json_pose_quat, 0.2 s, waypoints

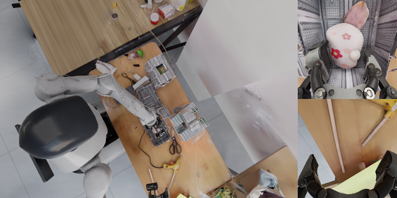R 160 -566 123, 21 18 -96, 95 -29 15, 121. L 348 -199 32, 5 -38 -92, -100 -1 -5, 65. Camera 335 -121 1347, 6 9 -99, 87 -50 0
{"right": {"position": [0.160, -0.566, 0.123], "rotation": [0.011, -0.790, -0.597, -0.140], "gripper": 0.121}, "left": {"position": [0.348, -0.199, 0.032], "rotation": [0.121, 0.695, -0.692, 0.155], "gripper": 0.065}}

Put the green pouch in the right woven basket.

{"right": {"position": [0.161, -0.566, 0.123], "rotation": [0.011, -0.790, -0.597, -0.139]}, "left": {"position": [0.350, -0.187, 0.082], "rotation": [0.122, 0.696, -0.689, 0.164], "gripper": 0.066}}
